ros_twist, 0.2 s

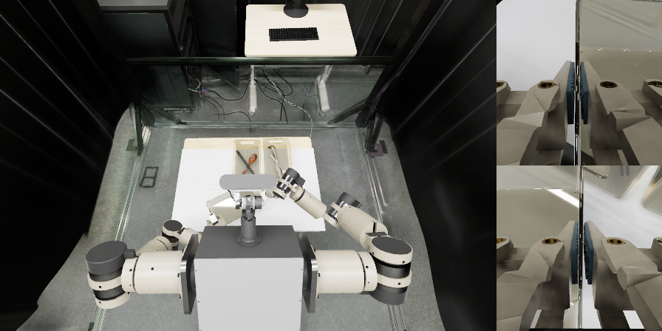R 417 -44 93, 38 25 -89, 48 -88 -4, 4. L 295 181 92, 63 32 -71, 48 -87 4, 4. Camera -92 -6 1303, 48 1 -87, 0 -100 -1

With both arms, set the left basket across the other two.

right_twist: {linear: {x: 0.000, y: 0.002, z: 0.057}, angular: {x: 0.00, y: 0.00, z: 0.00}}
right_gripper: {position: 0.000}
left_twist: {linear: {x: -0.002, y: 0.002, z: 0.059}, angular: {x: 0.00, y: 0.00, z: 0.00}}
left_gripper: {position: 0.000}
